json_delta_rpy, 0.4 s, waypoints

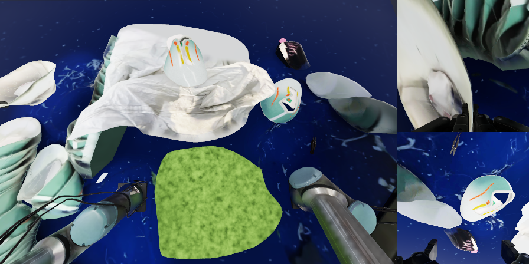R 372 -532 436, 49 -1 -87, -1 100 -2, 87. L 429 835 268, 47 -14 -87, -85 18 -49, 7. Camera 250 104 663, 16 -1 -99, -1 -100 1

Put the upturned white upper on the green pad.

{"left": {"position": {"x": -53.1, "y": -100.2, "z": 162.2}, "rotation": {"roll": -0.4, "pitch": 0.1, "yaw": -6.1}, "grip": 0.00}}
